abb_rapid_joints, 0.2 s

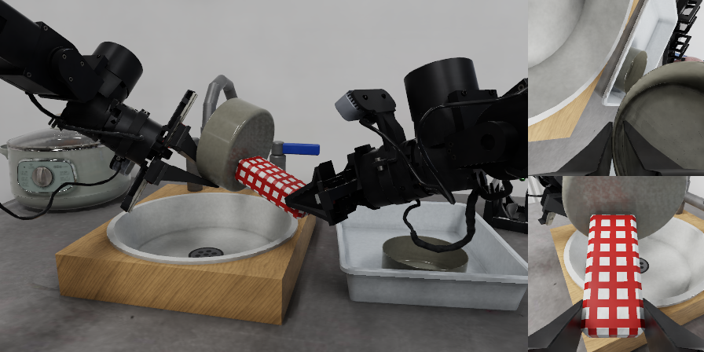R joints 32 72 34 16 -29 -11, 274 -36 155, 41 83 -37, 89 -45 -4, 42. L joints -15 82 54 -18 44 -69, 316 87 158, 28 -80 -54, 44 -39 81, 7. Camera -215 -75 311, 95 17 -26, 18 -98 0
T_ROB_R: MoveAbsJ [31.9,72.4,33.5,16.0,-29.5,-11.3], vmax, fine, tool0;
T_ROB_R: g_MoveTo 41.8;
T_ROB_L: MoveAbsJ [-15.0,81.9,53.8,-17.9,43.8,-68.6], vmax, fine, tool0;
T_ROB_L: g_MoveTo 7.1;

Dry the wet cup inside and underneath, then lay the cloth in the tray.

T_ROB_R: MoveAbsJ [26.4,76.7,38.0,14.8,-36.9,-16.5], vmax, fine, tool0;
T_ROB_R: g_MoveTo 0.0;
T_ROB_L: MoveAbsJ [-15.2,82.0,53.9,-18.4,45.0,-68.1], vmax, fine, tool0;
T_ROB_L: g_MoveTo 0.0;
